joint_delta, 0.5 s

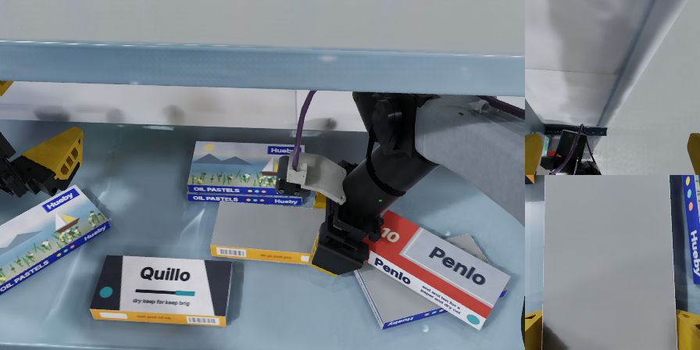R joints 16 98 77 -58 -28 -67, 314 -60 18, 3 50 -87, 100 -7 -1, 72. L joints 26 53 33 35 56 -111, 306 223 225, 84 -52 13, -3 21 98, 92. Camera -112 -11 558, 70 4 -72, 5 -100 0

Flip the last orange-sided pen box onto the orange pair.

R484448501495377530459 L500500500500500500501
